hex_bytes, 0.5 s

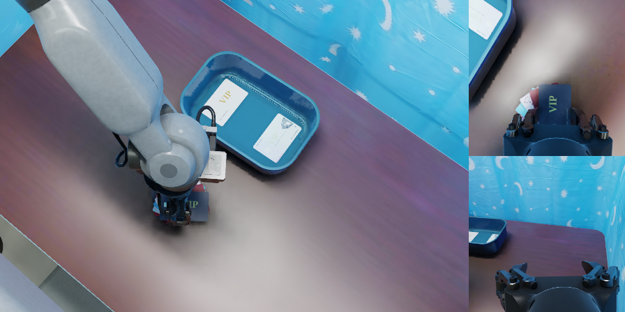R 178 864 20, 33 59 74, 91 0 -41, 89. L -88 1054 258, 1 100 0, -3 0 -100, 53. Camera 1092, 0 95 31, 100 0 0

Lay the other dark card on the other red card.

8008008008008008000007FA8058458057F47FF3CC
